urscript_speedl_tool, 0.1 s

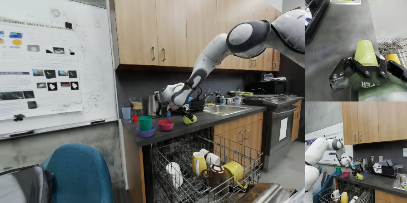R 285 261 846, 59 77 24, 38 0 -93, 73. Camera 292, -1 11 99, 100 6 0

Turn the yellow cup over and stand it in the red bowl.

speedl(in_tool([0.000, -0.006, -0.004, 0.00, 0.00, 0.00]), a=5)
rq_move(160)
